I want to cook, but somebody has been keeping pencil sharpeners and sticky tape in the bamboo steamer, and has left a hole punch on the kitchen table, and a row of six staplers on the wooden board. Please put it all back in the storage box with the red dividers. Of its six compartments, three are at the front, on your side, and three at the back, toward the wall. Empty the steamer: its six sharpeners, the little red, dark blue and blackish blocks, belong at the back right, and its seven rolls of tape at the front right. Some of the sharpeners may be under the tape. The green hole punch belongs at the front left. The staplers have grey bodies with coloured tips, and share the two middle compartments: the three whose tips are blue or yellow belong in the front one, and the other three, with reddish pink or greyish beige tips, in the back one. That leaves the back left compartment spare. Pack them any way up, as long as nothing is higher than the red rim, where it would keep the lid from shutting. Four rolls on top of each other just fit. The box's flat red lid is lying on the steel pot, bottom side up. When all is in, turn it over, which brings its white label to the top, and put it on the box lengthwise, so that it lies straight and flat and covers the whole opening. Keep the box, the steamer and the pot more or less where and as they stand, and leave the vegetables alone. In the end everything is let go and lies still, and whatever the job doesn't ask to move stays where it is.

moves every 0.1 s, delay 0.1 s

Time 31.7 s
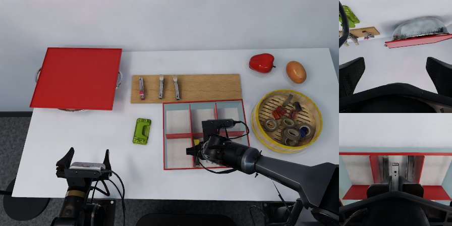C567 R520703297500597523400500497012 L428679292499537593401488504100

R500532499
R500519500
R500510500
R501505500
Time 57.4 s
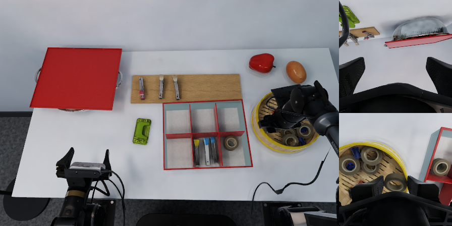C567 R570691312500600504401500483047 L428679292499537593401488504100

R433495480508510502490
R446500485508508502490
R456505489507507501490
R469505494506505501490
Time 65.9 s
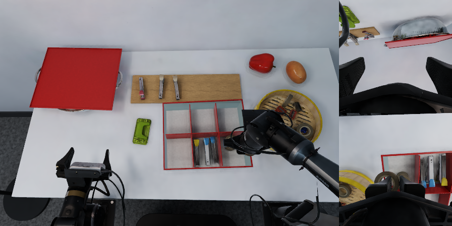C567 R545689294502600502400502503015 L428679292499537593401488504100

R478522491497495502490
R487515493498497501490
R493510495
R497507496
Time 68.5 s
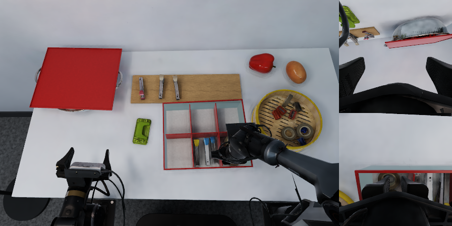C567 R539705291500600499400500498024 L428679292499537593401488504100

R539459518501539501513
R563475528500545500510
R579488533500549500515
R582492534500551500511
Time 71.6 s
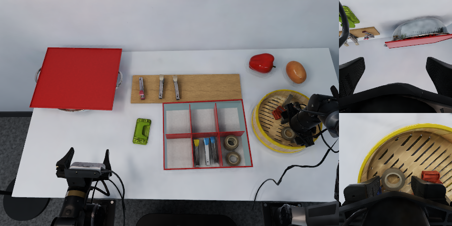C567 R591706314501600502471498596063 L428679292499537593401488504100

R498507493497500501492
R498506493497500501492
R498506493497500501477
R499504494498500500481
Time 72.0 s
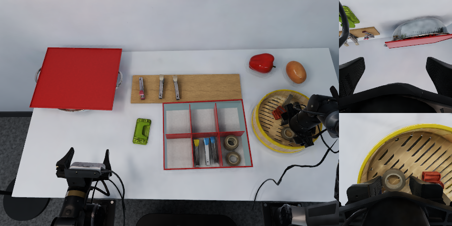C567 R591706313500600502471499596052 L428679292499537593401488504100

R500503496498499500460
R500502496498500500460
R499502496498500500460
R499502497
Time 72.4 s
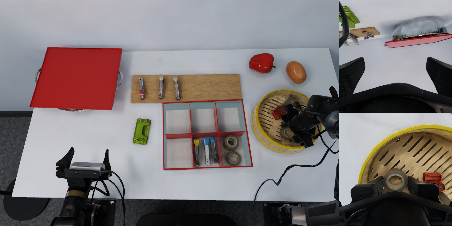C567 R591707313500600501471499596048 L428679292499537593401488504100

R499502498
R500502498
R500502498
R499502499
R499502499
R500501499
R500501498
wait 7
R500486499
R500471499
R494457496500486500490
R488445500503473500490
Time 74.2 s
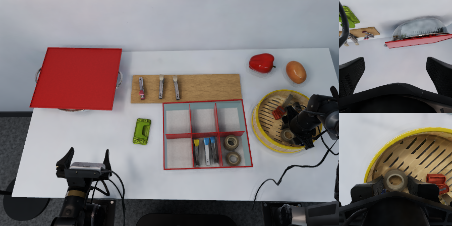C567 R590705310499600496471503596048 L428679292499537593401488504100

R465454495506459500490
R443467486506453500490
R429480479506449501490
R426487474505448501490
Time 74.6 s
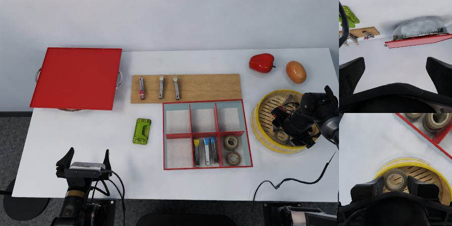C567 R577695306500600496435502576048 L428679292499537593401488504100

R429489475505449501490
R431489477505452502490
R442494482505459502490
R451498486505465503490
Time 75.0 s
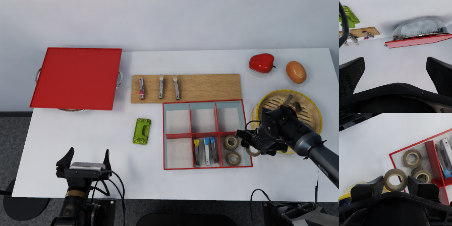C567 R554695295501600496404502529048 L428679292499537593401488504100

R465500493505474503490
R473500498504481503490
R482497504504489503490
R488494506504494503490
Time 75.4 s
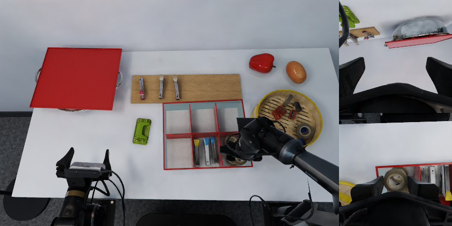C567 R544697290502600495400502502048 L428679292499537593401488504100

R492492508505497503490
R493491509505497504490
R493491509505498504490
R493491508505498504490
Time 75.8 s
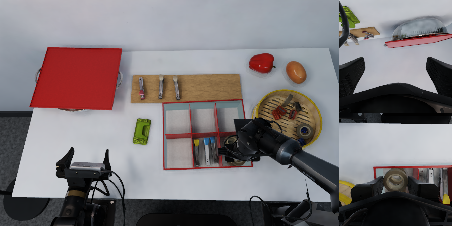C567 R543697290503600495400503499048 L428679292499537593401488504100

R494492507504499503490
R495493506503499503490
R496494505502499502490
R497496504
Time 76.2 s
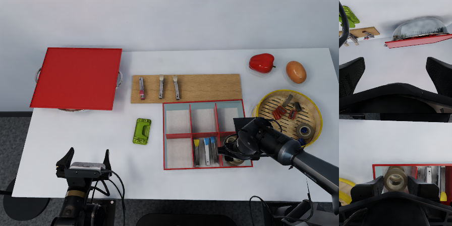C567 R542696291501600498400501498048 L428679292499537593401488504100

R498498502
hold
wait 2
R500510500
R500521500
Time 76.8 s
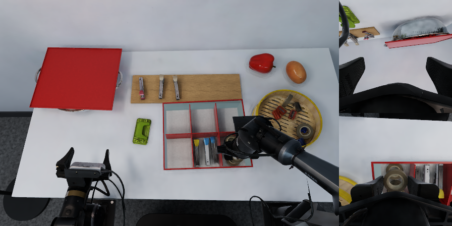C567 R542696292500600499400500498048 L428679292499537593401488504100

R502532498
R504539495
R505535494
R504528495
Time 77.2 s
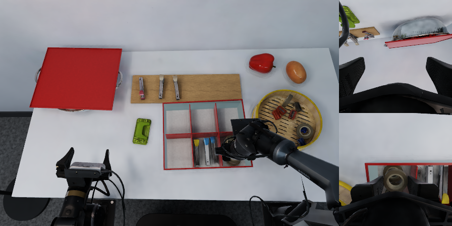C567 R541703293499600501400499497048 L428679292499537593401488504100

R504518495499501499506
R504512495
R505507495498501498514
R505506495498500498500
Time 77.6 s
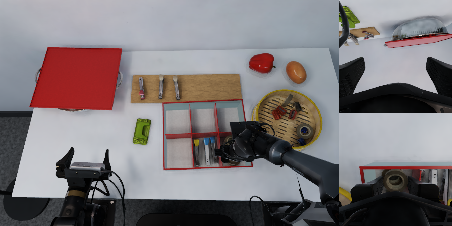C567 R541707293498600502400498497050 L428679292499537593401488504100

R505491494497500498500
R505477494497500498492
R506452498498500498489
R507433501499499499492
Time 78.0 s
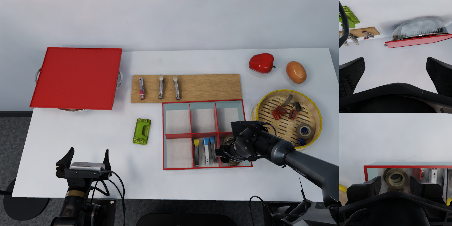C567 R542703292499600501400499497054 L428679292499537593401488504100

R529444519499498499495
R551463533499497498500
R566484544498496498495
R569493549499496499500
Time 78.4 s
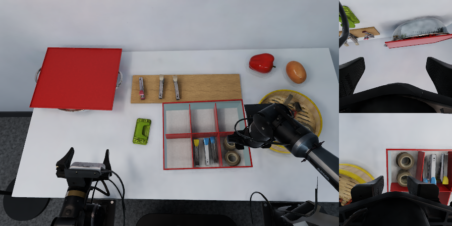C567 R551687300499600501400499496046 L428679292499537593401488504100

R567499548501495499500
R562500545502496499500
R551501538502496499500
R543501532501497500500
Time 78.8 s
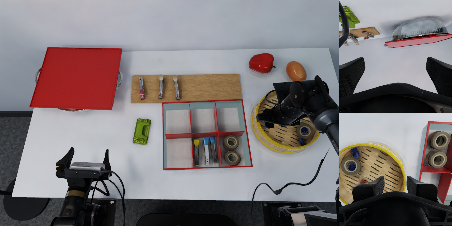C567 R573686316500600503400500493044 L428679292499537593401488504100

R530501523500498500495
R521501517500498500495
R510501508
R505501503
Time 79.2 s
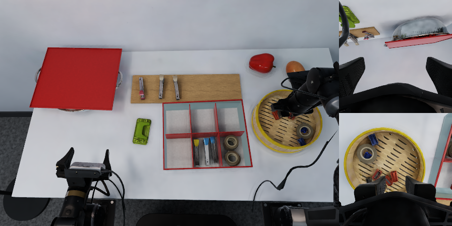C567 R583686323501600504400501490040 L428679292499537593401488504100

R502501500
hold
hold
R501516500497501501500
R501532501496501501500
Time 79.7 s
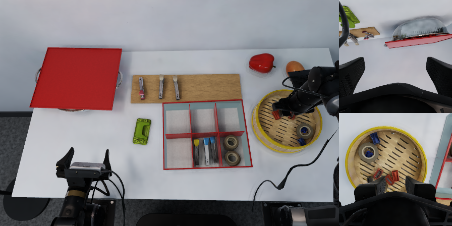C567 R584687324501600504401501490040 L428679292499537593401488504100

R500546501496501501500
R500555499497501501500
R500546498
R499535499
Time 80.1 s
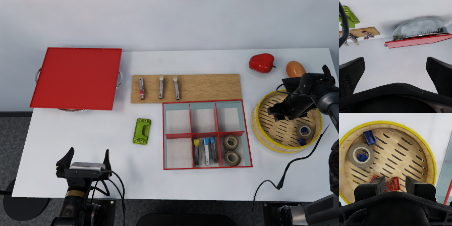C567 R584700324500600500400500490040 L428679292499537593401488504100

R499520500
R499512499
R499507500
R499505500
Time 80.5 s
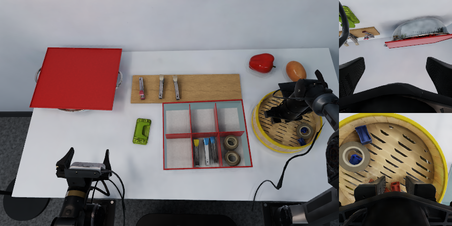C567 R584706325500600500400500490040 L428679292499537593401488504100

R499504501
R498503503
R498502503
R498501502
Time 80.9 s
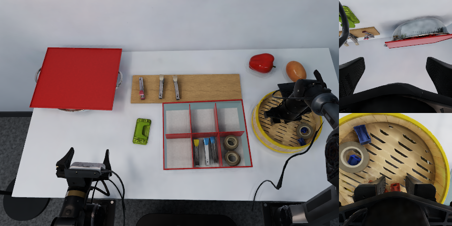C567 R584708325500600499400500490040 L428679292499537593401488504100

R498500501500500500492
R498500501500500500492
R498500501500500500477
R498499501500500500481
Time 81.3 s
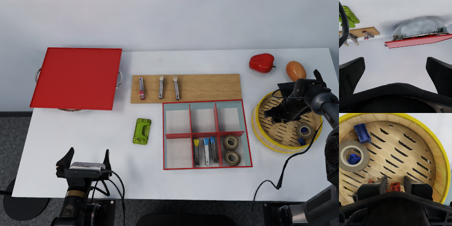C567 R585708325500600499400500490028 L428679292499537593401488504100

R499500500500500500477
R499500500500500500482
R499500500500500500482
R499500500500500500482
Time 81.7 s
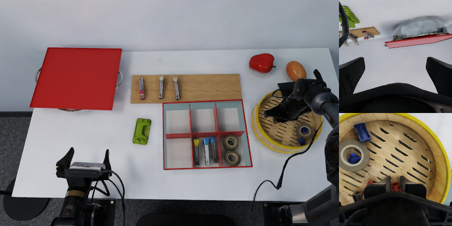C567 R584708325500600500400500490018 L428679292499537593401488504100

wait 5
R500485500
R500470500
R485455498500501503490
R469448495500502506490
R443463490500503508490
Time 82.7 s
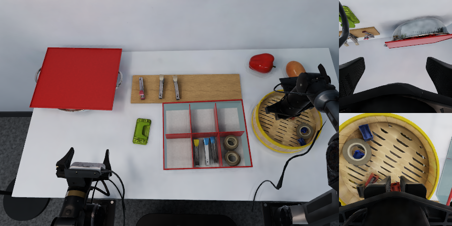C567 R582699326499600500400499491018 L428679292499537593401488504100

R424479486499504509490
R416492484499504509490
R416497484498504508490
R430503486499504507490
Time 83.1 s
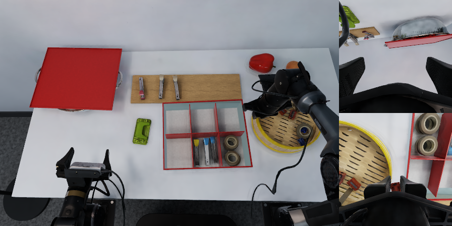C567 R558692323490600499401490493018 L428679292499537593401488504100

R442508489500504506490
R459511494500504505490
R472512496500503504490
R486509496
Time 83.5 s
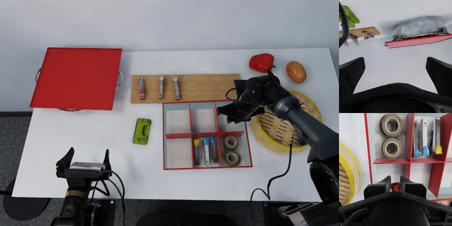C567 R539693321484599500401484497018 L428679292499537593401488504100

R495506497
R500504498
R501504498
R501504498
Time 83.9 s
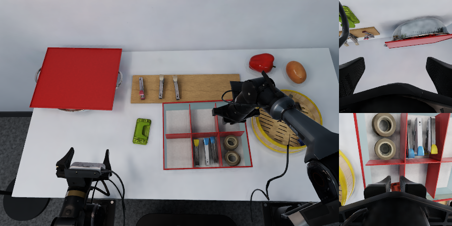C567 R537694320483599500402483498018 L428679292499537593401488504100

R501504498
R501503498
R501502499
hold
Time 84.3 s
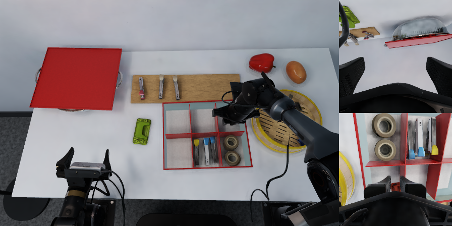C567 R537695320483599500402483498018 L428679292499537593401488504100

hold
hold
R499513499
R499526499
R500537499
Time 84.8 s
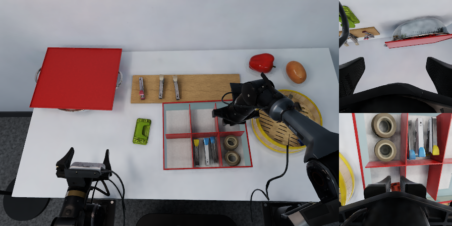C567 R537697320483599500402483499018 L428679292499537593401488504100

R501541499
R501534500
R500526501
R500514502501499500506
